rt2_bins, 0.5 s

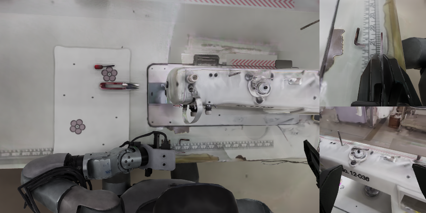R 170 -272 308, 87 40 -28, 41 -91 -3, 82. L 85 -35 16, 1 -82 -57, -100 -2 1, 4. Camera 207 118 752, 1 -15 -99, 5 -99 15

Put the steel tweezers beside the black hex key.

0 128 128 128 128 128 128 0 128 124 123 128 127 127 202
